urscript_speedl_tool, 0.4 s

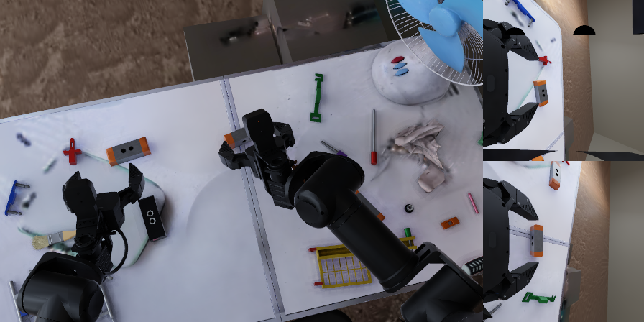R 13 1071 447, -29 70 65, 91 0 41, 108. L -297 1050 359, -15 54 83, 99 1 17, 107. Camera 1112, 0 94 34, 100 0 0

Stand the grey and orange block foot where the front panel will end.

speedl(in_tool([0.001, -0.003, 0.002, 0.00, -0.01, 0.01]), a=5) # right
rq_move(1) # right
speedl(in_tool([0.000, 0.000, 0.000, 0.00, 0.00, 0.00]), a=5) # left
rq_move(3) # left
